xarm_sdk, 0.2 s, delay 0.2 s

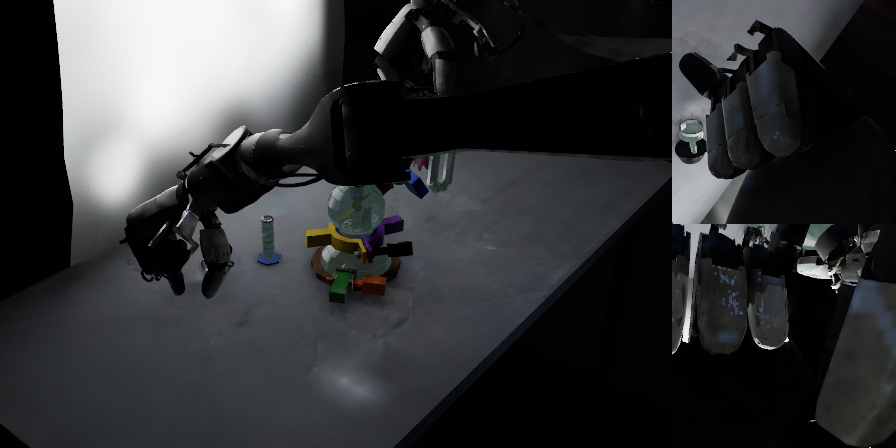R 416 -43 252, -52 79 -32, -72 -21 66, 30, tips 43 102 69, 46 45 74, 27 74 5, 40 74 -9, 51 73 -27. L 546 313 45, -10 -43 -90, 94 24 -22, 35, tips 35 -104 70, 35 -42 72, 12 -75 5, 24 -76 -10, 38 -77 -26. Camera -248 942 737, 56 -66 -51, -76 -65 0
right.set_servo_cartesian([415.9, -43.0, 251.9, 115.7, 42.8, -128.4])
right.set_gripper_position(267)
right.move_thumb(43.0, 101.5, 68.7)
right.move_index(45.6, 45.3, 73.9)
right.move_middle(26.9, 74.4, 4.5)
right.move_ring(40.4, 74.3, -8.8)
right.move_little(51.3, 72.9, -27.1)
left.set_servo_cartesian([545.9, 313.0, 44.6, -166.0, 22.2, 109.6])
left.set_gripper_position(316)
left.move_thumb(35.0, -103.6, 69.9)
left.move_index(35.1, -42.5, 71.6)
left.move_middle(12.3, -74.6, 4.9)
left.move_ring(24.2, -76.4, -9.7)
left.move_little(38.0, -77.5, -25.8)

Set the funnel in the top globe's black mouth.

right.set_servo_cartesian([415.7, -43.1, 251.9, 115.7, 42.8, -128.4])
right.set_gripper_position(309)
right.move_thumb(42.9, 101.1, 68.8)
right.move_index(45.6, 45.5, 73.8)
right.move_ring(40.3, 74.3, -8.9)
left.set_servo_cartesian([574.8, 280.7, 41.1, -169.5, 22.0, 111.2])
left.set_gripper_position(375)
left.move_thumb(35.2, -102.7, 69.7)
left.move_index(35.1, -42.6, 71.6)
left.move_little(37.9, -77.4, -25.9)
